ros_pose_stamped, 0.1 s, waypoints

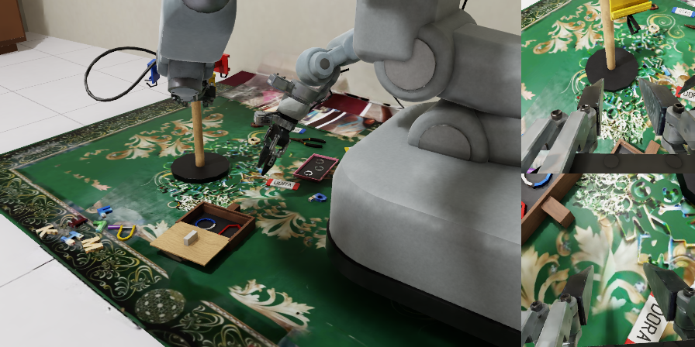R 313 48 81, 28 39 -88, 74 -67 -6, 48. L 389 200 287, 53 -61 -59, -78 -63 -5, 33. Camera -365 993 696, 51 -71 -48, -81 -58 -1
right_pose: {position: {x: 0.3135, y: 0.0485, z: 0.0809}, orientation: {x: -0.889, y: -0.387, z: -0.209, w: 0.125}}
right_gripper: {position: 0.0477}
left_pose: {position: {x: 0.3891, y: 0.1998, z: 0.2871}, orientation: {x: 0.800, y: -0.395, z: 0.417, w: 0.176}}
left_gripper: {position: 0.0329}

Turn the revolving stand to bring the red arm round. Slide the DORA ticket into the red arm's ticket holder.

right_pose: {position: {x: 0.3129, y: 0.0423, z: 0.0822}, orientation: {x: -0.899, y: -0.367, z: -0.209, w: 0.117}}
left_pose: {position: {x: 0.3948, y: 0.1787, z: 0.3027}, orientation: {x: 0.794, y: -0.404, z: 0.414, w: 0.186}}
left_gripper: {position: 0.0325}
